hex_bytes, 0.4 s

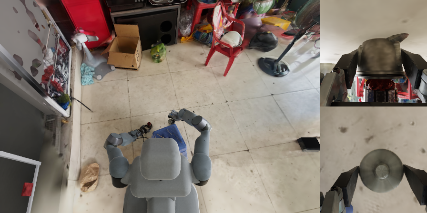R 93 1565 697, -35 92 16, 42 1 91, 62. L -137 1622 661, 53 60 60, -75 0 67, 53. Camera 1639, -1 87 49, 100 1 0

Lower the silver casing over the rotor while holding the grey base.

9BE75C6548167E57D9CB3800800800800800800E04
